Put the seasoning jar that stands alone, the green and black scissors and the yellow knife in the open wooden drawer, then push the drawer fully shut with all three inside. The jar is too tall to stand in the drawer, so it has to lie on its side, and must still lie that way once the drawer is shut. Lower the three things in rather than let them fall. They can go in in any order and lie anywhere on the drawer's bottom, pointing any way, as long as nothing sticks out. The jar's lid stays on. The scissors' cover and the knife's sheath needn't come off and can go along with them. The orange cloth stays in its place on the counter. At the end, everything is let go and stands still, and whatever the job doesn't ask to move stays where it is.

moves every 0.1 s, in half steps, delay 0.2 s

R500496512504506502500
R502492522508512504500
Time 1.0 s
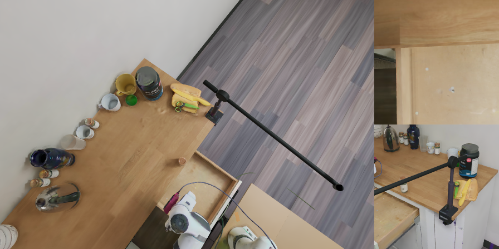C578 R491787198496600500561502579080e584672139

R505486544514522506500
R507482554520530506500
R505478568524536508500
R505476570526542510500
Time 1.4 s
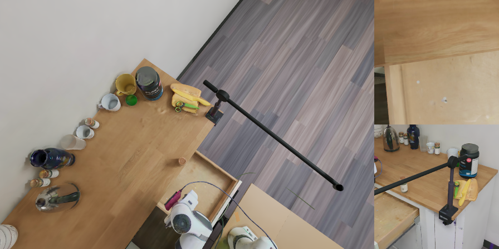C578 R491785203493600506569501573080e585672138

R507474574528542510500
R507476574528542508500
R505476574528542510500
R505474576528542510500
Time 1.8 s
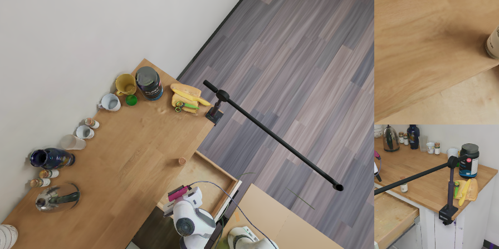C578 R493779220491595529589495545080e583672135

R503476572526538508500
R503478566524536508500
R501482556520530508500
R501486546516524504500
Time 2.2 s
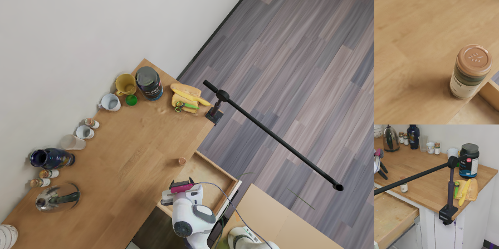C578 R494774235496588548599497515080e579672135

R500490530510516502500
R500492520506510502500
R502496508
hold
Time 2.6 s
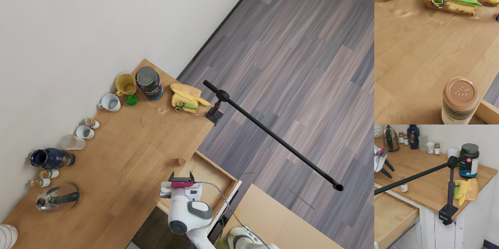C578 R494771243501583556600499499080e575672137

hold
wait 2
R500516512
R500532520
R497566540
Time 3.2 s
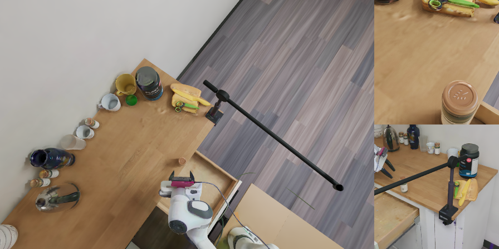C578 R494771244501582557600500498080e574672139

R497580556
R495580558
R495568552
R496542534
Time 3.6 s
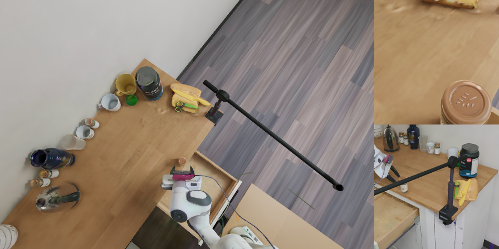C578 R495785252501583556600500498080e570674150

R498530524
R500514514
R500508506
R500502502500500500460
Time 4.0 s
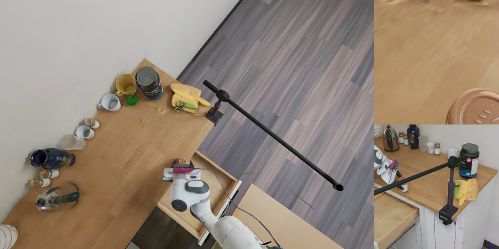C578 R494794259501582557600500498080e567676162

R500502502500500500460
R500502502500500500460
R500502500500500500460
R500502500500500500460
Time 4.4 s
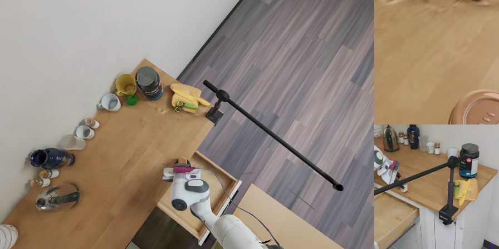C578 R494795259501582557600500498049e567677163

R500502500500500500460
R500490500
R502478498
R504462498
R504454496
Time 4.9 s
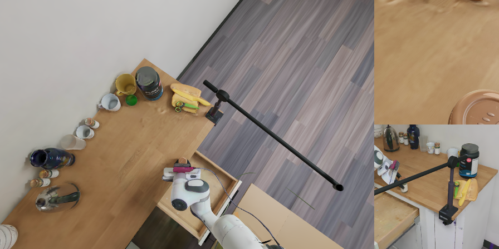C578 R494794260501582557600500498049e567676163

R504466494
R504478494
R502490496
R502492498
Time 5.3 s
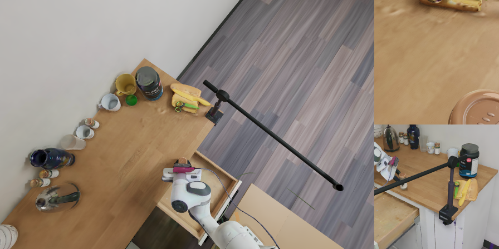C578 R495787259501582557600500498049e568675158

R500496500
R500496500
R500496500
R500496500
R500496500
hold
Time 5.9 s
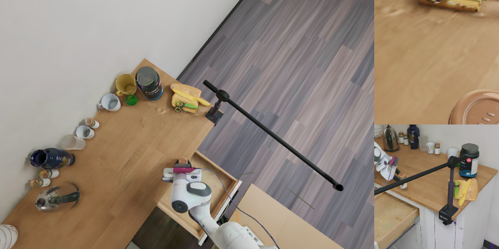C578 R495787259501582557600500498049e568675157

hold
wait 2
R504498480494502502490
R507500462488504502490
R513498424478506506490
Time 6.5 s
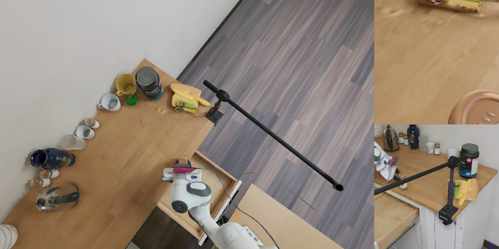C578 R495786259501583556600500498049e569675156

R515500400470508510490
R522498378460508511490
R522498372456510511490
R520502370454510513490
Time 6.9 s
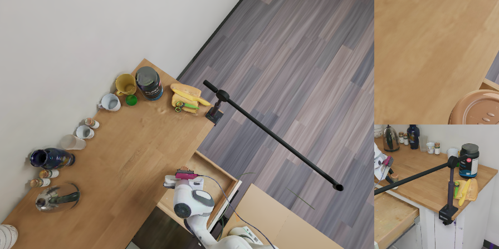C578 R497786245500590544600504493049e571673147

R520508372456512513490
R518524378452512515490
R514536386450512515490
R509554406450512515490
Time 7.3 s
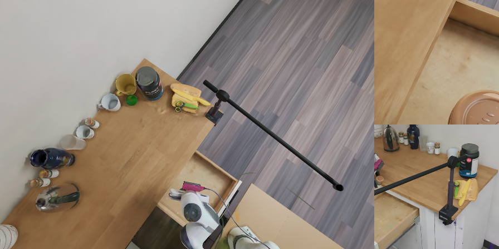C578 R502788215492599508598509480049e581672134

R507566418452514515490
R499582434452514515490
R497592444450512515490
R493606462450512515490
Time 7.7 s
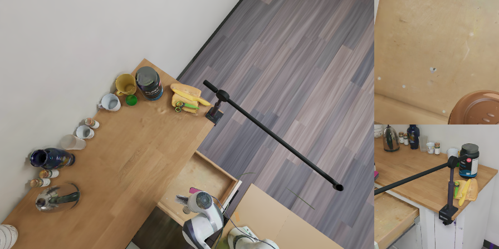C578 R504799194481594473594510467049e581672140

R488616472452514515490
R486622484454514513490
R484620488456512513490
R486600498464510512490
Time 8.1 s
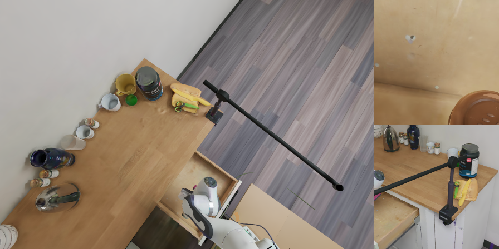C578 R503822185467576444589505455049e565678163

R490584498472508510490
R494556496486504504490
R496544498
R498524500
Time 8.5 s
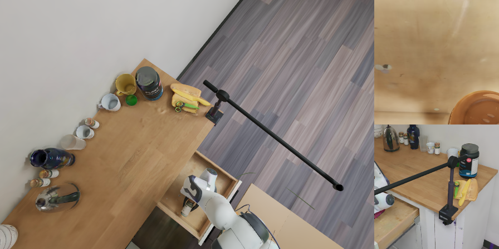C578 R501843183458558430586500449049e549694186

R500518498
R502512498
R502510500
R500504500500500500521
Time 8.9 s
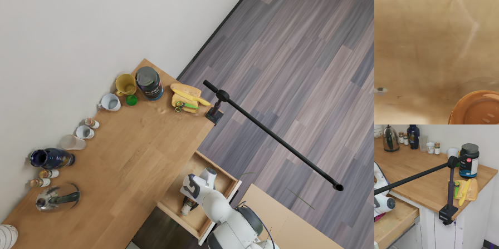C578 R501848183458558430586500449049e546699190

R502504498500500500521
R502502498498500500517
R504502498
R504504498
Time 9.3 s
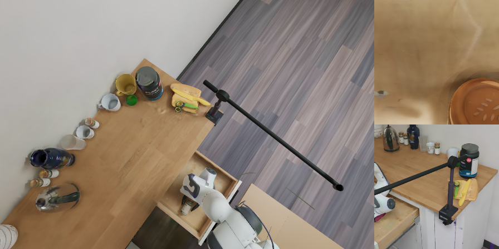C578 R501848183458558430586500449067e546700190

R504504498
hold
hold
hold
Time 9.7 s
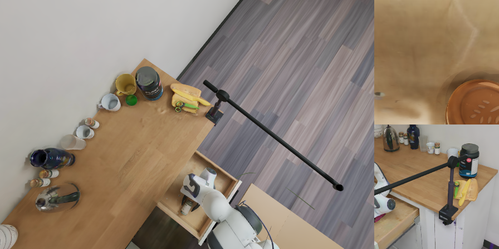C578 R501848183458557430586500449068e546700190

hold
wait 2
R502484506506494500500
R502466512512488502500
R504428522520476504500
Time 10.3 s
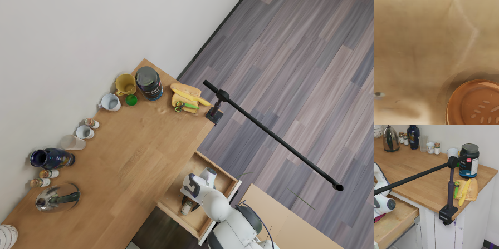C578 R501848183458557429586500449068e547699189

R508406526526468504500
R510390532532462504500
R512386532534460506500
R511390538534460506500
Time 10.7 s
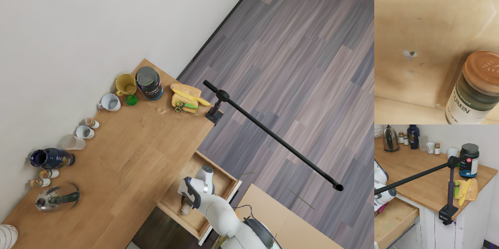C578 R502833189470568433594511468068e553688179

R511394546532460506500
R511404558532460504500
R509408568532458506500
R507418584534458506500
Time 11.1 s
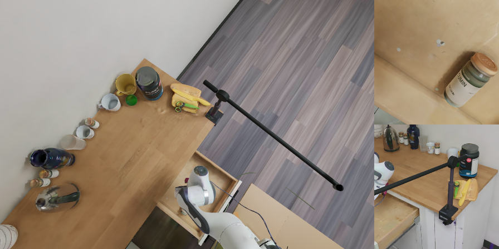C578 R503810199484583446598520503068e565677162

R507424596532460506500
R507444610530462506495
R506456618528462506495
R504474626528466504495
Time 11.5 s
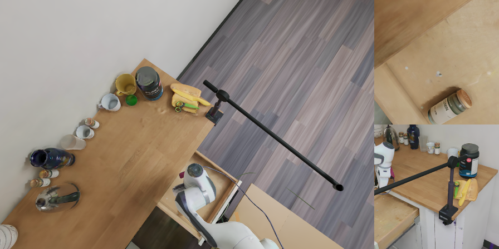C578 R504793218493594466590520538067e571674157

R498484628526468504500
R500492628524470506500
R500492630522470506500
R500492630524470504494
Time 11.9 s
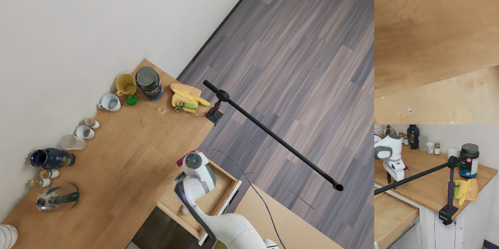C578 R505787245496599485577513563062e568676163

R496492630524470504494
R498494630524470506494
R500492630524470506500
R498492630524470506500
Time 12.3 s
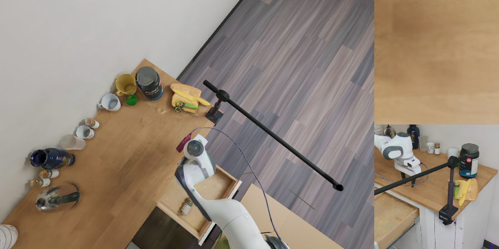C578 R505786273493600502560502580056e562681172

R494492628522470506500
R496492630522470506494
R496492632524470506494
R494492624522472506495
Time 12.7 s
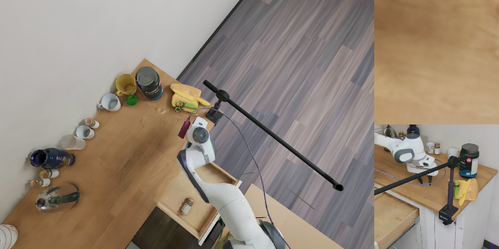C578 R506784301487597518540488591053e559689184

R492494618520474506500
R493492600516478506500
R493494582512482504500
R493494550508488502500
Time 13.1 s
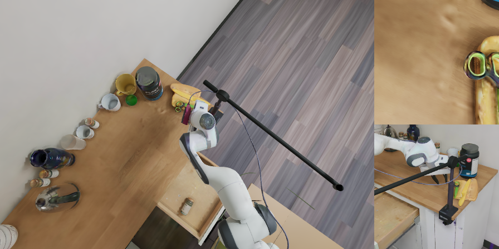C578 R506783327479593531523474594047e558700197

R492494532504492502500
R494496510
R496498502
hold
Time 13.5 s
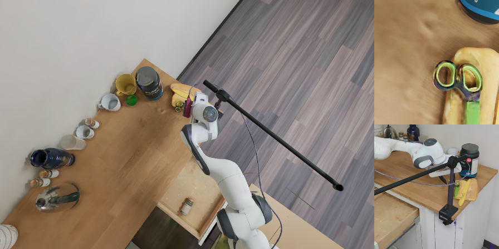C578 R505782337475591534516469594047e558707203

R496500498
hold
hold
hold
hold
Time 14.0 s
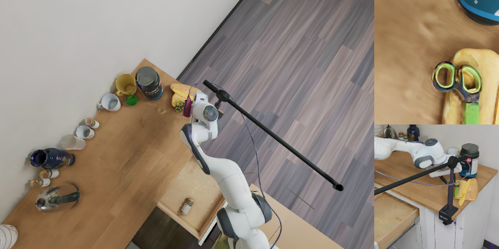C578 R505782337475591534516469594047e558708204

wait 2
R494506510498504504500
R488514520496506508500
R475528538494510514492
R467536550492512518493
R469544546492510514495
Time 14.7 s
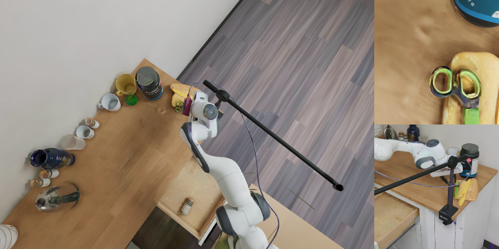C578 R503784340472590533520472594045e557713206

R476546536494508510500
R484536518498504506500
R492528508
R500518502
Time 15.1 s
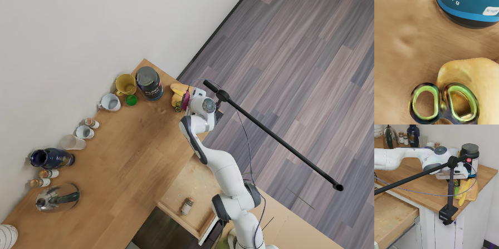C578 R497794347466589530528479594039e556729214

R500516502
R500510502
R500506502
R500504502500500502462
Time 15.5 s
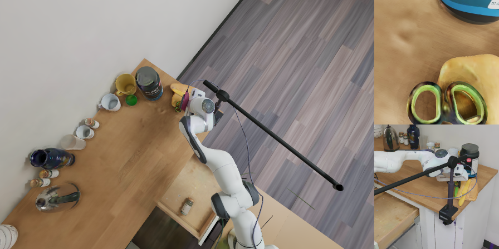C578 R496797348466589530529479594039e555733215

R500504502500500502462
R502504502500500500478
R502502502500500500482
R502502502500500500482
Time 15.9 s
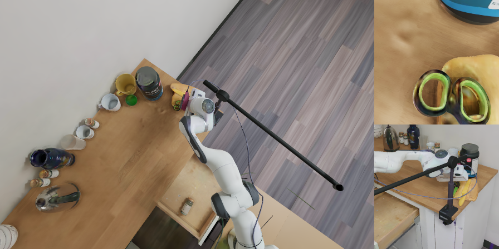C578 R496798348465589530529479594020e555733215

R502502502500502500482
R502484500
R500466498
R498446482
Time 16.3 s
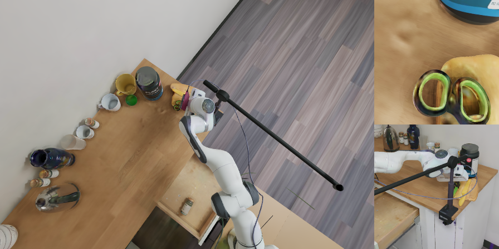C578 R496798348465589530529479594020e556732215

R496440466
R498458466
R498476476
R500494492
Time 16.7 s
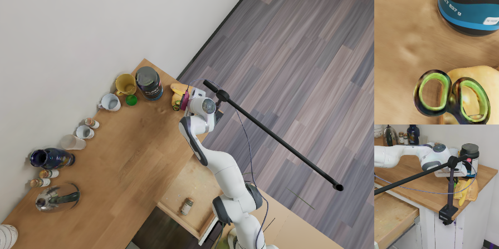C578 R496788344465589530529479594020e556724212

R500496498
R498494500
R498494500
R498494500
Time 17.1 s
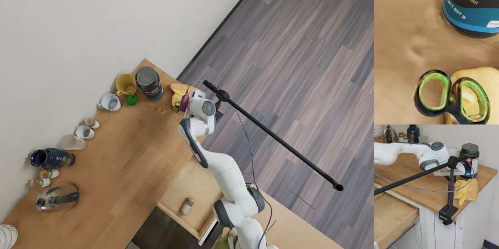C578 R496787342466589530529479593020e556720210

R498494500
R500496500
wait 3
R502500480
R507500462500504500490
R511500424500508498490
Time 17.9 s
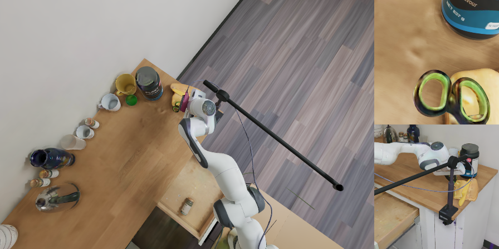C578 R496786342465589530529480593020e556718209

R515500398500510498490
R518502376498512498490
R522502370500512498490
R522504370500512496490
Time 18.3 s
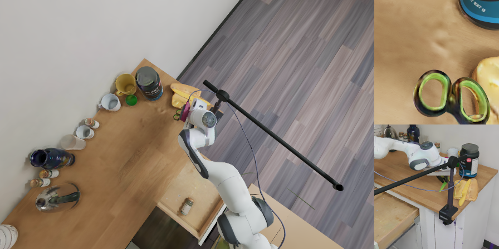C578 R498786326468589531535480592020e558702198

R522504368500514496490
R520502370500514496490
R522500372500514498490
R522502370500514498490
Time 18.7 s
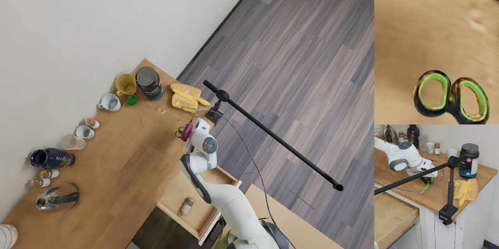C578 R502786298472590533543481588020e562685179

R522500370500512496490
R522500372500512496490
R522500372500514498490
R520512374500514498490
